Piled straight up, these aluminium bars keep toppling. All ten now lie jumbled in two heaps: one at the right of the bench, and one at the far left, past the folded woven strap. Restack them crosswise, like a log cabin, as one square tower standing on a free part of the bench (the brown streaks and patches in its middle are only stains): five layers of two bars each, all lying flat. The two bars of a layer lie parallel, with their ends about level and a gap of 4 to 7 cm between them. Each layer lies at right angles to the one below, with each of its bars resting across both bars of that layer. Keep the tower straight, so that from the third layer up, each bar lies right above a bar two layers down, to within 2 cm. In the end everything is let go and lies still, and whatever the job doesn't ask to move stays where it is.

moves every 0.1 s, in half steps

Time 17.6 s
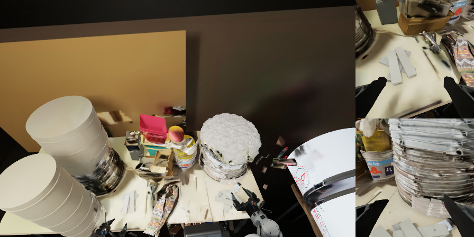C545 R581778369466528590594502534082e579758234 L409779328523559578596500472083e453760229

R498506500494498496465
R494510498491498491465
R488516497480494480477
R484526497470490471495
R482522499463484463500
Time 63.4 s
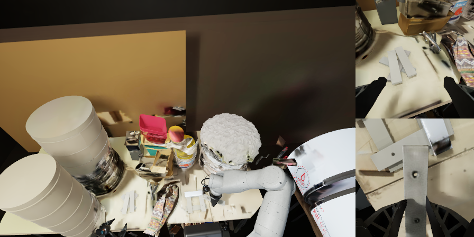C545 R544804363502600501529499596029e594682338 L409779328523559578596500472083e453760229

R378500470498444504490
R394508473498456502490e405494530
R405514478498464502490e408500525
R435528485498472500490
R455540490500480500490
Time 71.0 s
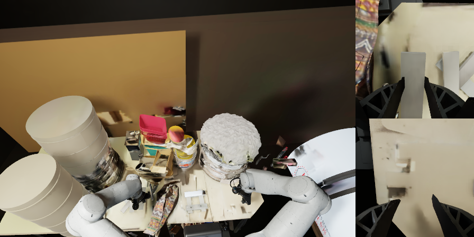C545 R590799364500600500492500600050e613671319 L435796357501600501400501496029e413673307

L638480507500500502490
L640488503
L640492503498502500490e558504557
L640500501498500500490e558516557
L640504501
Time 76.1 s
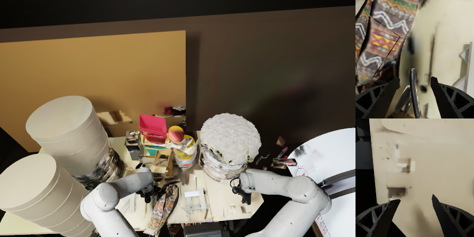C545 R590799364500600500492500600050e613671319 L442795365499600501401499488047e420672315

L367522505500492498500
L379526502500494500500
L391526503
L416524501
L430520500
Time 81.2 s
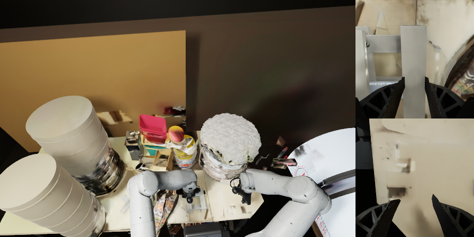C545 R590799364500600500492500600050e613671319 L507806367501600500400501491029e457685337

L514552495
L504542496498500500490e536512505
L500526498e536496501
L496514502
L498504502
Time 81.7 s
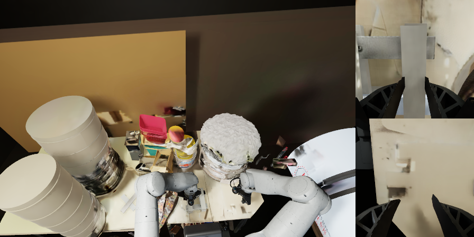C545 R590799364500600500492500600050e613671319 L508813367501600499400501491029e463689338

L500502500
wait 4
L500502500500500500520
L500500500500500500520
L500500500500500500517
hold
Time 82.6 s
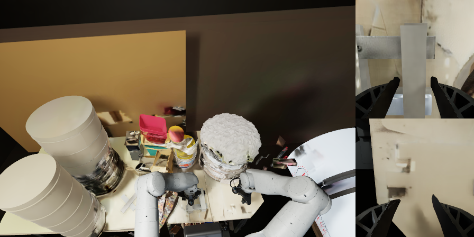C545 R590799364500600500492500600050e613671319 L508814367501600499400501491047e463688338

hold
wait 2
L498488500
L498474500
L484446503500502500500
L470424504500506500500e476430480
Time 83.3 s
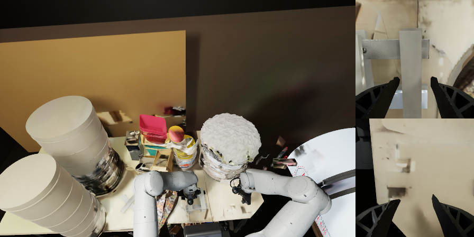C545 R590799364500600500492500600050e613671319 L507807366501600498400501493047e460684337

L427422506502512500500e448422470
L391430505502518500500
L367450503502520500500
L363464503502522498500
L362480499502524500500
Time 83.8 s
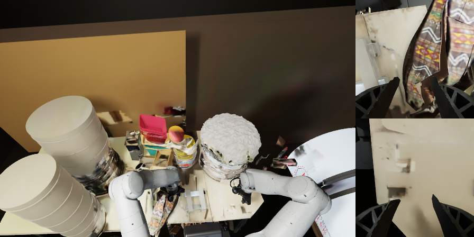C545 R590799364500600500492500600050e613671319 L479794366501600499401501513047e441671328

L360488499502526500500e390504449
L364498497500526500500e390520445
L364504497500524498500
L364512497500526498500
L364516497500524498500
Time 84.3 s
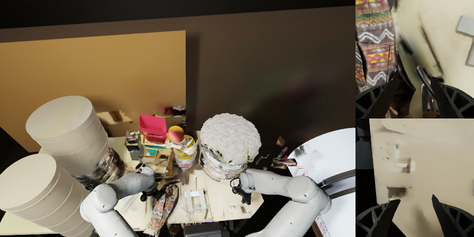C545 R590799364500600500492500600050e613671319 L444795366500600500409501541047e419674315

L366524495500522500500
L366530493500520500500e472512476
L380532494500516500500e489508491
L388528495500512502500
L416524497500508502500
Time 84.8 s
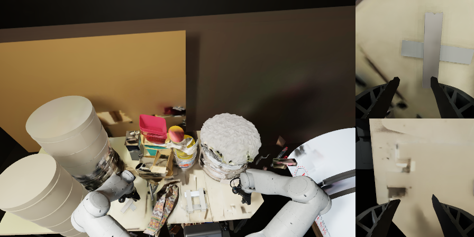C545 R590799364500600500492500600050e613671319 L415801365501600500417501555047e412678310

L428522492500504502500
L456514496
L468510495
L488506497
L494504498
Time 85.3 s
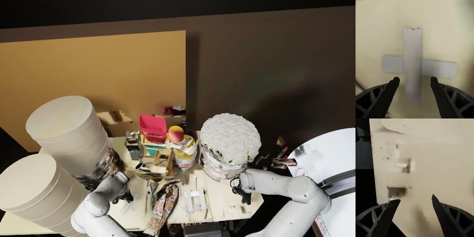C545 R590799364500600500492500600050e613671319 L407804365500600500417500556047e411681310

hold
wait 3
L500516500
L500532500
L500548496
L500554498
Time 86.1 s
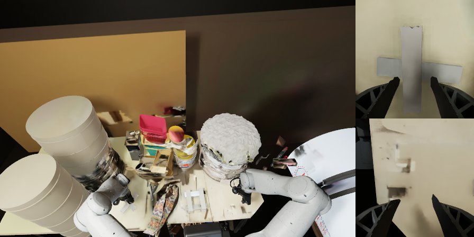C545 R590799364500600500492500600050e613671319 L406811365500600501417500556047e411685312

L500542496
L500528496
L500512500
L500504502
hold
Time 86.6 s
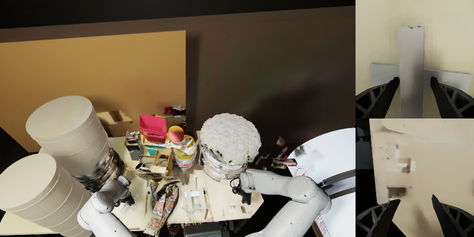C545 R590799364500600500492500600050e613671319 L406815364500600500417500556047e412688314

hold
hold
hold
L502500500500500500460
L502500500500500500460
L500500500500500500465
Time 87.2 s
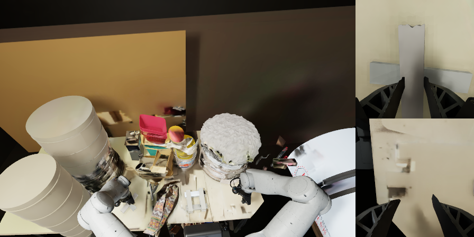C545 R590799364500600500492500600050e613671319 L406815365500600500417500556029e412688314

L500500500500500500472
L500500500500500500472
L500500500500500500472
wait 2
L500486500
L500472500
L520446502502492500490
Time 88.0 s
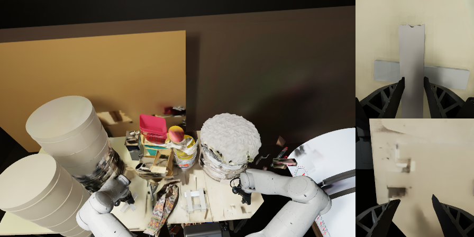C545 R590799364500600500492500600050e613671319 L407812364500600500417500555029e412686313

L542428503502482500490
L587426511502464498490
L617434514502448500490
L640450511502440498490
L642460508502432498490e549458536
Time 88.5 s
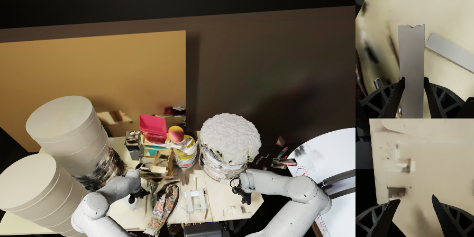C545 R590799364500600500492500600050e613671319 L430798366501600501402501517029e413678310

L642470508500426500490e568456550
L596478502498446502490e555468541
L604482498496438502490e557478541
L622488506498424502490
L638492507498422500490
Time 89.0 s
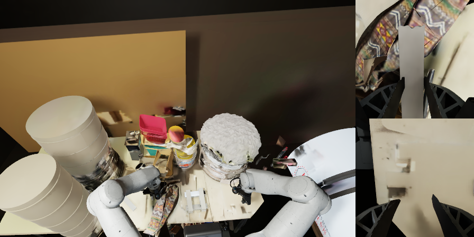C545 R590799364500600500492500600050e613671319 L459793369500600502411501454029e427673321

L634500505498424500490
L634504509498422500490
L637512513498422500490e562548551
L641516515498424500490e568560550
L639524515498432498490
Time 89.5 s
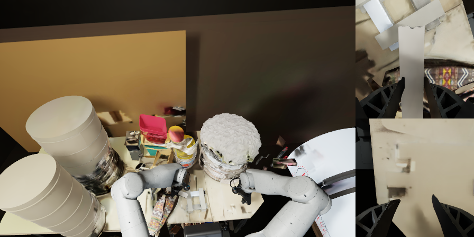C545 R590799364500600500492500600050e613671319 L492795373499600501465501406029e443681333

L633528523498438498490
L615536521498450498490
L601542518498460498490
L571550510498472498490e575542514
L552554504500478498490e564532507
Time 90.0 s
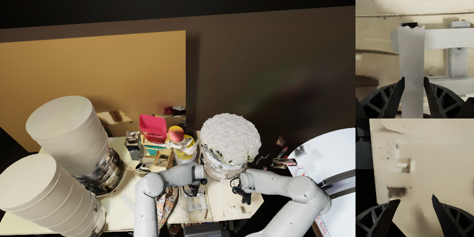C545 R590799364500600500492500600050e613671319 L517804378500600500505500400029e461695339

L518546505502488504490
L506540498500494502490
L498528498
L498518498e522492500
L500508500e522484500
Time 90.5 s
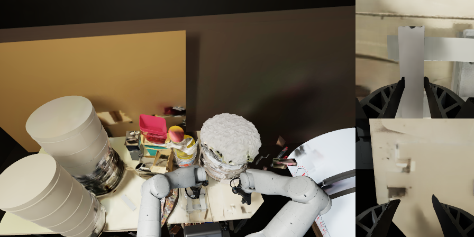C545 R590799364500600500492500600050e613671319 L519811378500600500510500400029e467699339

L496502504
L494502502
L494502502
L494502502
L496502502
L496502502
L496502502
L498500500500500500520
L500498500500500500520
L500486500500500500517e516474497
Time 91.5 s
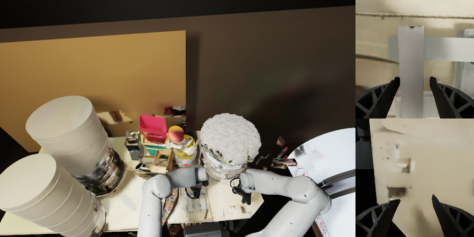C545 R590799364500600500492500600050e613671319 L519811378500600500510500400046e468697339

L500474500e520458496
L478446502502506502500
L460430495502508502500
L419434487502512500500
L390446477502518500500e420416473
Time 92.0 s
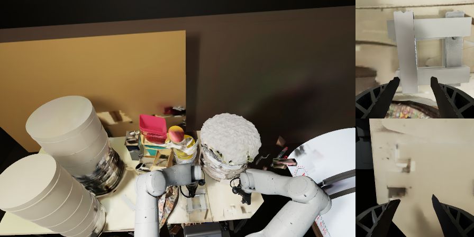C545 R590799364500600500492500600050e613671319 L512800376500600501503501400047e464684337

L366460475500520500500e412426467
L364468475500522500500
L359478479500524500500
L361482479500528500500
L361488485500528500500
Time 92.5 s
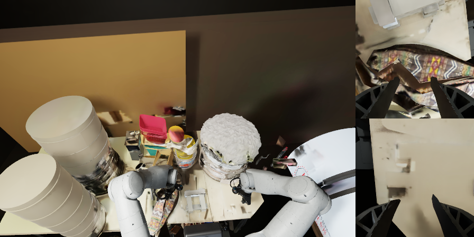C545 R590799364500600500492500600050e613671319 L475794369500600501476501403047e442669327

L363492485500528500500e412488453
L360500489500528500500e412502453
L364506489500526498500
L362514491502526500500
L362520495502526500500
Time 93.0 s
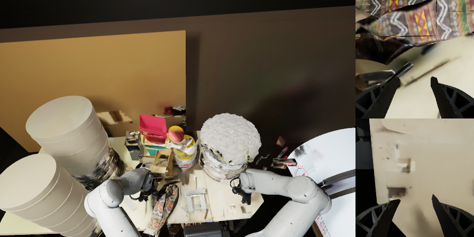C545 R590799364500600500492500600050e613671319 L441796367501600501449502414047e425670317

L364528495500522500500e442534469
L366534497500520500500e444544471
L384538493500516500500
L396536494500512500500
L418528495500508500500
